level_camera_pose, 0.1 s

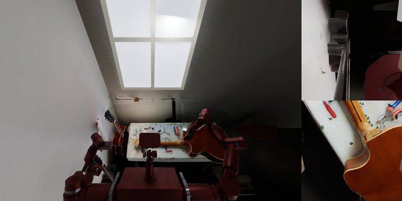R 301 917 476, -15 98 14, 49 -4 87, 74. L -417 1072 408, 0 100 2, 100 0 0, 74. Camera 1254, 0 71 70, 100 0 0
R575729369485598514549496587074 L396768352500600502600500500074

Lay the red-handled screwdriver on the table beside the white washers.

R566746371479598506533501594074
